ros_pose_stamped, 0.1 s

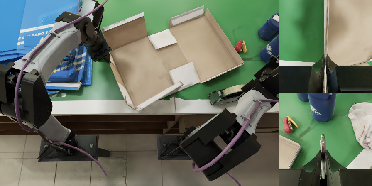R 254 -520 153, 67 -62 -40, -68 -74 0, 7. L 323 78 108, 22 -17 -96, 38 -89 24, 2. Camera -50 -43 796, 32 0 -95, -1 -100 0
right_pose: {position: {x: 0.2536, y: -0.5197, z: 0.1528}, orientation: {x: 0.780, y: -0.304, z: 0.510, w: 0.199}}
right_gripper: {position: 0.0073}
left_pose: {position: {x: 0.3229, y: 0.0784, z: 0.1085}, orientation: {x: 0.969, y: 0.206, z: 0.089, w: 0.105}}
left_gripper: {position: 0.0018}

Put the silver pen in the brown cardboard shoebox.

right_pose: {position: {x: 0.2528, y: -0.5152, z: 0.1432}, orientation: {x: 0.790, y: -0.303, z: 0.498, w: 0.191}}
right_gripper: {position: 0.0015}
left_pose: {position: {x: 0.3238, y: 0.0812, z: 0.1073}, orientation: {x: 0.967, y: 0.217, z: 0.092, w: 0.100}}
left_gripper: {position: 0.0000}
